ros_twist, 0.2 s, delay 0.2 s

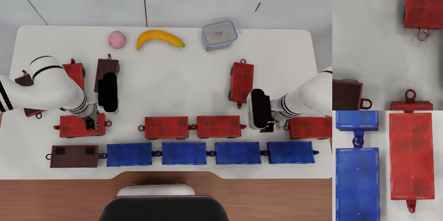R 306 -334 113, 0 0 -100, 100 0 0, 35. L 318 183 126, 0 0 -100, -100 -6 0, 34. Camera 149 -8 858, 25 -3 -97, -2 -100 3

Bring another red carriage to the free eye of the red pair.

right_twist: {linear: {x: 0.000, y: 0.000, z: 0.000}, angular: {x: 0.00, y: 0.00, z: 0.00}}
right_gripper: {position: 0.036}
left_twist: {linear: {x: 0.008, y: -0.072, z: -0.138}, angular: {x: 0.00, y: 0.00, z: 0.00}}
left_gripper: {position: 0.035}
